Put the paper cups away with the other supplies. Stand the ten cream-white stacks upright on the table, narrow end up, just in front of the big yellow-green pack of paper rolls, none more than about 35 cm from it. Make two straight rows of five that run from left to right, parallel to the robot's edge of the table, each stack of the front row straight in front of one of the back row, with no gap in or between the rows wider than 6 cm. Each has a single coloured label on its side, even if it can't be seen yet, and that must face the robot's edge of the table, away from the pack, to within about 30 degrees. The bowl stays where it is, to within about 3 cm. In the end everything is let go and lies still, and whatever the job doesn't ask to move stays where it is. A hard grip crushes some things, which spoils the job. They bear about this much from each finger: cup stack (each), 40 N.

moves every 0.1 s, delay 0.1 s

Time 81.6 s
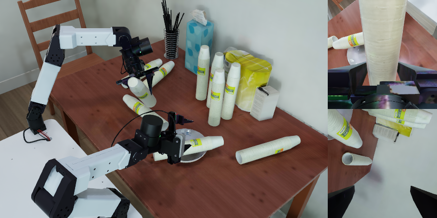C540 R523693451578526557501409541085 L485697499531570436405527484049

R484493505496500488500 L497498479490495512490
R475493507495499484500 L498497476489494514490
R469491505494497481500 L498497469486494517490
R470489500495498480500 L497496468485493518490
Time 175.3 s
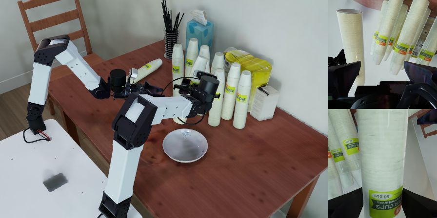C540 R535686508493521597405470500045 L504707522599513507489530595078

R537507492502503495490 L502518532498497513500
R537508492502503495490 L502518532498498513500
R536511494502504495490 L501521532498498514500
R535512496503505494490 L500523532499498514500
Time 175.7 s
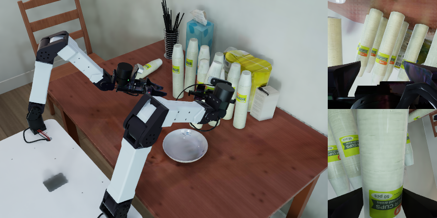C540 R550690505500518598403477504046 L504715536594532510479530593078

R536513497503506493490 L500523532500498514500
R524508499502505495490 L500514520500499509500
R524509502502508493490 L500513521500498509500
R528511507503511491490 L501516526499498511500
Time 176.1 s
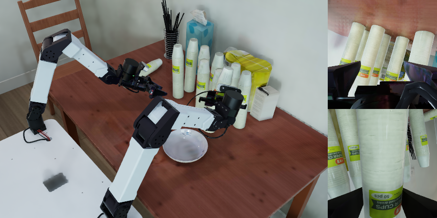C540 R559694506508515599402485510046 L504722545588545512473527593078

R528513506503511492490 L500515526499498511500
R525513508504513491490 L498509514500499506500
R524511510506514490490 L500502502
R517509508505511493490 L501498500
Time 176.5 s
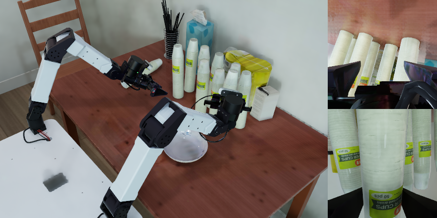C540 R567699509523508597403495523046 L504726550584552514470525592078

R513512504504510495490 L501498500
R511512503504509496490 L501498500
R511515503504509497490 L501497500
R509513502503507498490 L501497500
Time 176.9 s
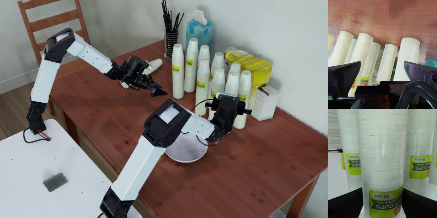C540 R570703511531502595405500531046 L504726550584552514470525592078

R507510500502505499490 L501498501
R505509500501503500490 L501498500
R504510499 L501498501
R503512499 L501498501
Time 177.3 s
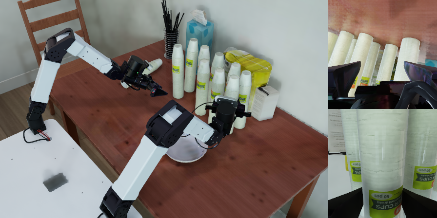C540 R570705511533500594406501533046 L504726550584552513470525592078

R503512499
R504511499
R504507499
R503505499
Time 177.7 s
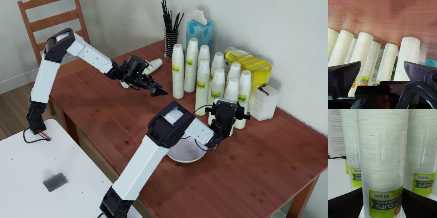C540 R570707511533500594406501533046 L504726550585552513470525592078

R503505499
R504505499
R504505499
R503505499
R503505499
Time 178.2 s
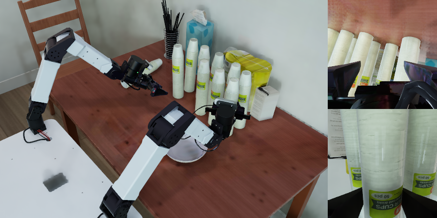C540 R571707511534499594406501534046 L504725550585552513470525592078

R503504499
R502504500
R501504500
R501504499
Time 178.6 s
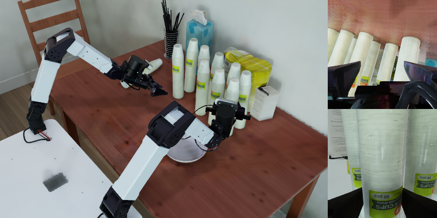C540 R571707511534499594406500534046 L504725550585552514470525592078

R501504499
R501504499
R501503499
R501503499
R501503499
R501503499
R500503500
R500503500
R500502500
R500502500
hold
R500501500500501500536
R500501500500501500536
R499498501501499500525
R497488502503498498507
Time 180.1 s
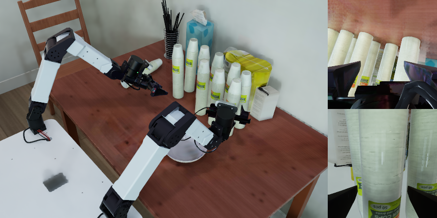C540 R572711510537503593407499537079 L504725550585552514470525592078

R498488502503499498500
R498490501502499498500
R498493501
R498496501
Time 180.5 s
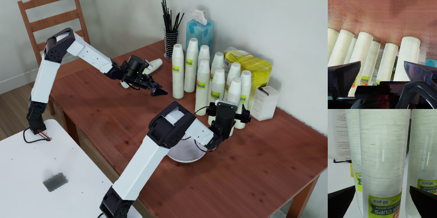C540 R572709510536500593407500536080 L504725550585552514470525592078

R499498501
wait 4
R497500492 L495500514497498504500
R494499483 L489500528494496508500
R497499485 L489503524495497507500
